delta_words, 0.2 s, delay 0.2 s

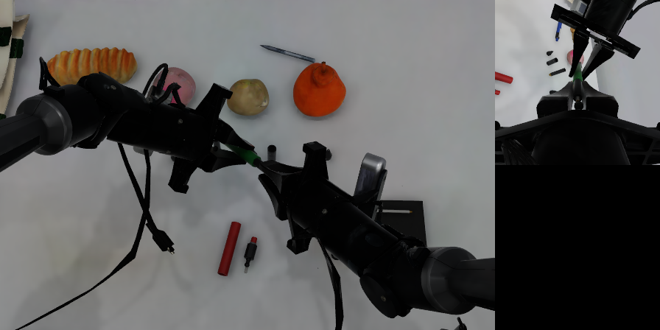R 14 663 309, -58 42 70, 12 -80 58, 10. L -29 687 356, 69 71 14, -44 56 -70, 14. Camera 841, -2 90 44, 100 3 0

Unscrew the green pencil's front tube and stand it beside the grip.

R left 2 away 3 tipaway 1 tipright 1 close 10 L right 0 tipaway 0 close 14
